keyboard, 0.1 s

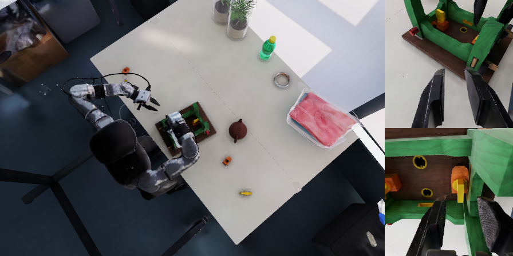R -93 1184 304, -5 100 7, -88 -1 -47, 35. L -173 1156 409, 81 49 -34, -39 0 -92, 23. Camera 1257, -1 97 26, 100 1 0

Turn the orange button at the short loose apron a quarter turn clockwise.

R> f2
